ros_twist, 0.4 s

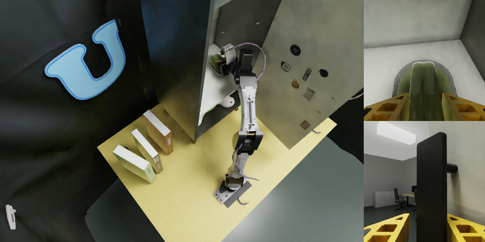R -39 -55 520, -64 61 47, 69 72 1, 29. L 446 35 379, 90 -13 -42, -14 -99 0, 29. Camera -37 668 1264, 35 -29 -89, -64 -77 0

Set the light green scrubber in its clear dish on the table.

right_twist: {linear: {x: 0.000, y: 0.000, z: 0.000}, angular: {x: 0.00, y: 0.00, z: 0.00}}
right_gripper: {position: 0.029}
left_twist: {linear: {x: -0.036, y: 0.010, z: 0.030}, angular: {x: 0.05, y: 0.09, z: -0.12}}
left_gripper: {position: 0.023}
